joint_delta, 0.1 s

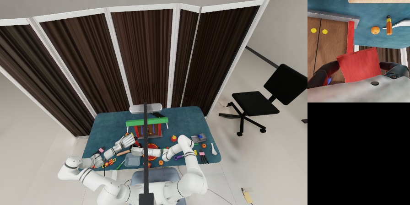R joints 76 -98 10 -85 -80 42 -100, 374 150 202, 83 17 -53, -21 98 -3, 69, tips 0 89 126, -9 146 139, -14 82 80, -29 82 69, -48 84 66. L joints -39 -51 -9 -106 107 57 43, 396 180 268, 46 -3 -89, 37 -90 23, 80, tips -2 77 128, 11 147 140, 14 82 76, 29 81 63, 47 85 58. Camera -106 -20 1255, 69 -2 -73, -7 -100 -4

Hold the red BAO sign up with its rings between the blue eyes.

R500500500500500500500456t500499500i500500500 L493483502521502498484506t500501500i500499500
